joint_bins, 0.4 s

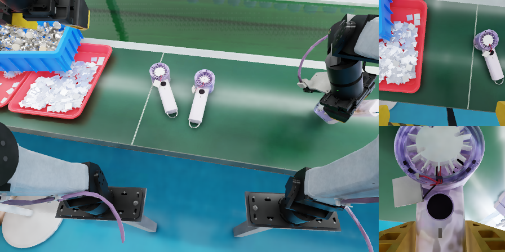R joints -14 84 55 -53 33 -60, 233 -383 104, -3 -56 -83, 70 -61 38, 39. L joints 13 78 98 -83 5 11, 278 277 305, 45 1 -89, 0 -100 -1, 89. Camera -90 -3 549, 51 4 -86, 4 -100 -2

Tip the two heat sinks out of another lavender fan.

146 158 135 115 173 130 88 128 128 128 128 128 128 246
